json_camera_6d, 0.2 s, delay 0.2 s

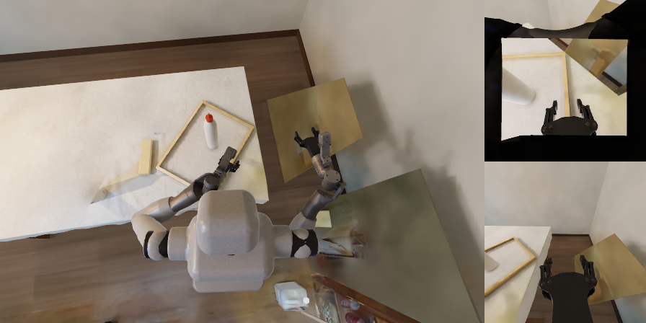R 277 -131 1128, -26 -81 52, 96 -24 11, 72. L -49 -7 1222, 32 -43 84, 88 46 -10, 53. Camera 1218, 6 -31 -95
{"right": {"position": [0.277, -0.131, 1.128], "rotation": [-0.033, -0.530, -0.847, 0.965, -0.238, 0.111], "gripper": 0.072}, "left": {"position": [-0.049, -0.007, 1.222], "rotation": [0.344, -0.773, -0.533, 0.881, 0.463, -0.101], "gripper": 0.053}}

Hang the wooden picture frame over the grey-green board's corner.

{"right": {"position": [0.277, -0.131, 1.128], "rotation": [-0.033, -0.530, -0.847, 0.965, -0.238, 0.111], "gripper": 0.072}, "left": {"position": [-0.050, -0.010, 1.232], "rotation": [0.347, -0.776, -0.527, 0.884, 0.458, -0.091], "gripper": 0.052}}
